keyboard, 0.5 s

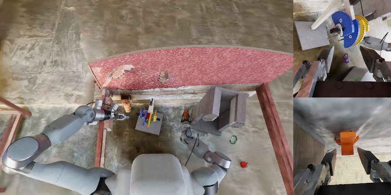R 364 1510 500, 17 50 85, -98 0 19, 43. L -117 1083 341, 75 65 14, 64 -66 -39, 52. Camera 1549, 0 91 40, 100 0 0

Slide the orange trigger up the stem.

-
